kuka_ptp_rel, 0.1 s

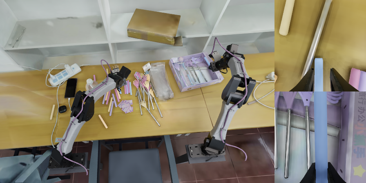R joints -22 137 121 -51 -17 -33, 533 -564 98, 44 13 -89, 26 -97 -1, 11. L joints -38 150 127 -46 -27 -48, 505 106 36, 54 16 -83, 27 -96 -1, 20. Camera -85 -15 974, 47 -1 -88, -7 -100 -2

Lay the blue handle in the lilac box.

R: PTP_REL {A1 -0.03, A2 0.61, A3 -1.63, A4 2.15, A5 -0.01, A6 -0.03}
R: GRIP(0.0)
L: PTP_REL {A1 0.01, A2 0.15, A3 -0.49, A4 0.62, A5 0.00, A6 0.01}
L: GRIP(19.6)
